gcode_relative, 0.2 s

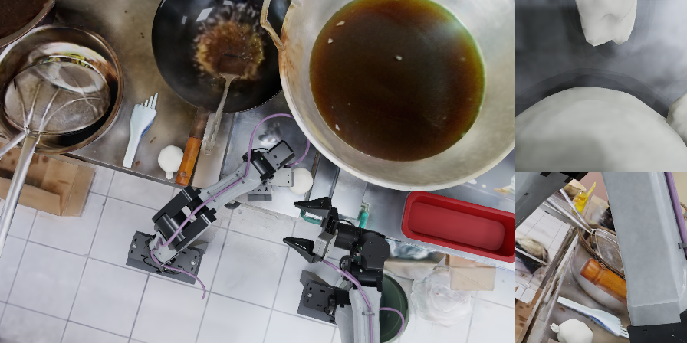R 175 -57 329, -1 100 2, 87 0 49, 89. L 283 53 32, 0 -1 -100, -96 -28 1, 87. Camera 140 18 1384, 12 3 -99, 26 -96 0

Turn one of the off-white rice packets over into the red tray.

T1 G91 G1 X0.0 Y0.0 Z0.0 A0.0 B0.0 C0.0 S89.6
T2 G91 G1 X0.3 Y0.3 Z0.3 A-0.1 B0.1 C0.0 S81.6
